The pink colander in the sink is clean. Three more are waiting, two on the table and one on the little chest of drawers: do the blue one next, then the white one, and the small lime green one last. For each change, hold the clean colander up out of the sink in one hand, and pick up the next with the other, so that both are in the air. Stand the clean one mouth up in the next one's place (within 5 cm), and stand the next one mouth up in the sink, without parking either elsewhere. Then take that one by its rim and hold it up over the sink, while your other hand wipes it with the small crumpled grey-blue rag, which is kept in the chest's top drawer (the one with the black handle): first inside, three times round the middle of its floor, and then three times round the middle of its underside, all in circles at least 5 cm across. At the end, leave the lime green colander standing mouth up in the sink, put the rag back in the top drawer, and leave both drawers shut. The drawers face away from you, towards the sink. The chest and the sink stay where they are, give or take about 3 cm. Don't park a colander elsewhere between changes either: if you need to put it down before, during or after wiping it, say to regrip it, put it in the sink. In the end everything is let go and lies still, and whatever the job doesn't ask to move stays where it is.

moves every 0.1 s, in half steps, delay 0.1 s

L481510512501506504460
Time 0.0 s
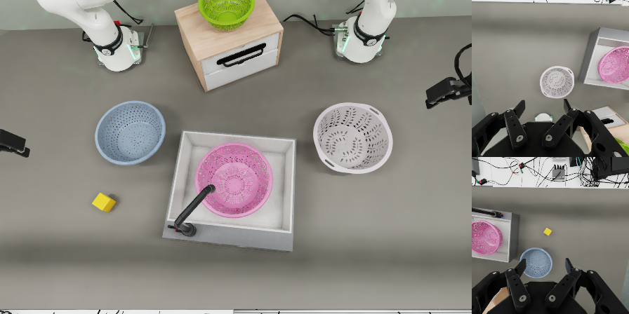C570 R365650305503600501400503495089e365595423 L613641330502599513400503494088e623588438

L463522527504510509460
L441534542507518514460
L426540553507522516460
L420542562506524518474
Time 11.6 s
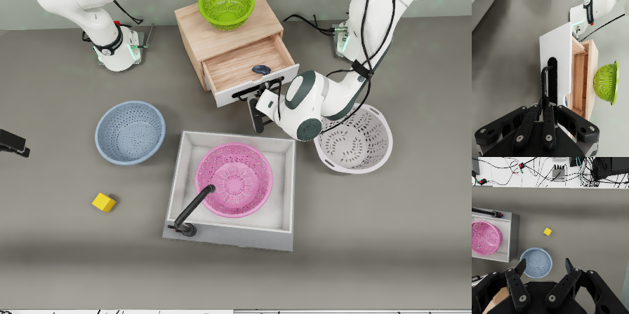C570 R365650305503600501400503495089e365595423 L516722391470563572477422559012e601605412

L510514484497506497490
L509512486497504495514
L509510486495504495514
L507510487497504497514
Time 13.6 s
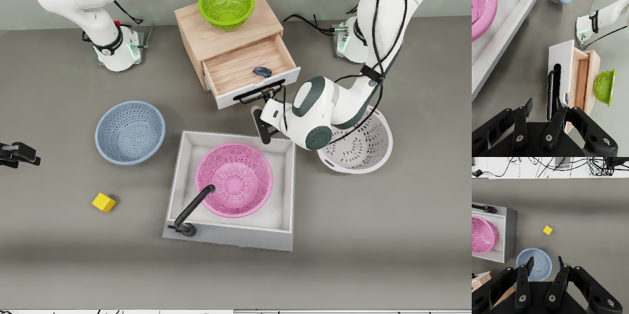C570 R361668307510599505401510493059e363594424 L519717378470567568468426559058e602606411

R496568546499492477500 L479492446498464500500
R495556540498494481500 L477490456498470502500
R495560542498494481500 L476490453498468502500
R496560544497494479500 L475490449498466502500
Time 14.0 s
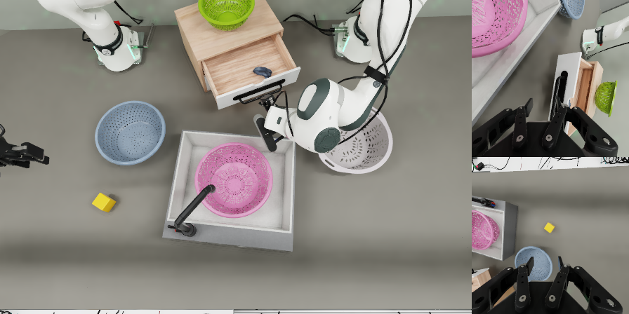C570 R360679311517598506402517490059e362594425 L519717372465570563458429556058e603606411

R497568551497494477500 L474490443498462502500
R496552544498494481500 L478488454500468502500
R495552550498494481500 L478488452500466502500
R498550555497494479500 L477488448498464502500
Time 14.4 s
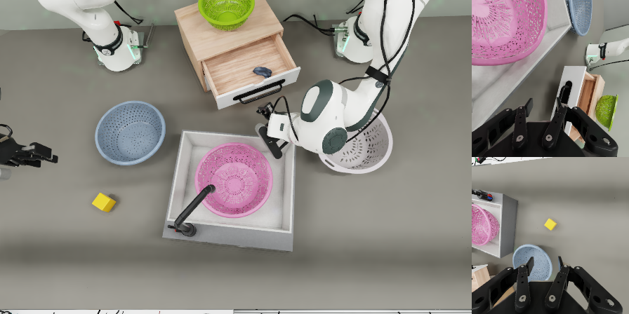C570 R358691316524597508404525488059e360593425 L517718364459572556449431551058e603606411

R497558559497494477500 L476490441498462500500
R496544552496496481500 L480490454498468502500
R497542559496496481500 L480490452498468502500
R498542563496496481500 L479490448498466502500
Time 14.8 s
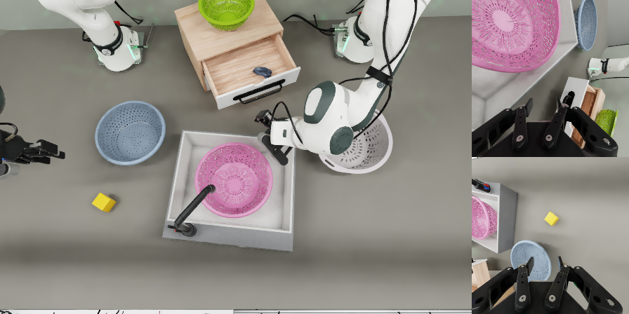C570 R356700322531595510406532486059e359593425 L515718358454574549441433545058e604606411

R498546573497494479500 L478492444498462500500
R500534562496496483500 L482490455498468502500
R499532567496496483500 L482492455498468500500
R502528572494496480500 L482492453498466500500
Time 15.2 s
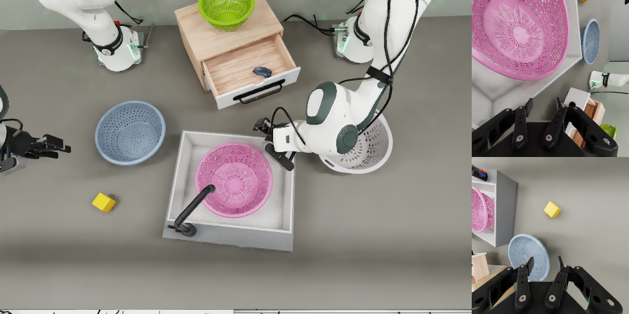C570 R354710331538592513410540484059e358593426 L514719349449577540432436536058e604606411

R502532580495496478500 L483492447498462500500
R501522568494498482500 L485490458498468502500
R503526568494498482500 L487490458498468500500
R507530569494496482500 L489490457498466500500
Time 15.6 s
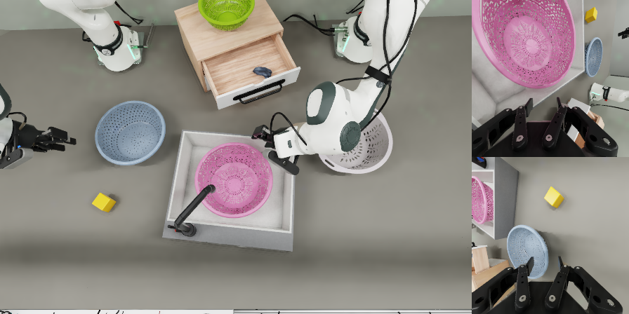C570 R353717341544588515413547482059e356593427 L513719343447579531426439527058e603606411

R507538576494496480500 L491490451496462499500
R507526561495498485500 L492490463498468502500
R519532543494500488500 L499488459496462499500
R533538526494502492500 L507488452497454495500
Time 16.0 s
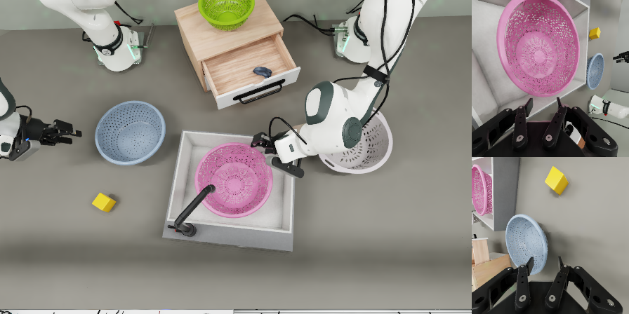C570 R353724350550585516417552480059e355593428 L512719336445581521421441517058e602606411

R532528513493502494500 L521484452495446493500
R525518508495500497500 L532482458494442492500
R518506502 L556476480494442492500
R513500497495500497500 L574470498494440492500
